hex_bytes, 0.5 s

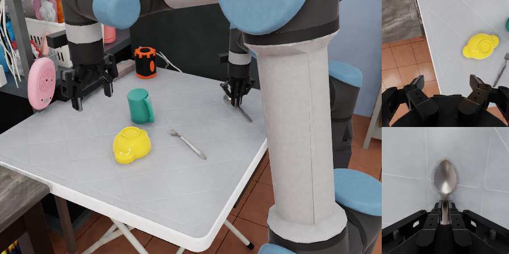R 167 676 1220, 0 100 0, 92 0 39, 9. L -229 454 818, 0 100 -1, 61 1 79, 85. Camera 704, 0 54 84, 100 -1 0

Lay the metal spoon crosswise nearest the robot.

801805691800800800FEF800800800800800800000
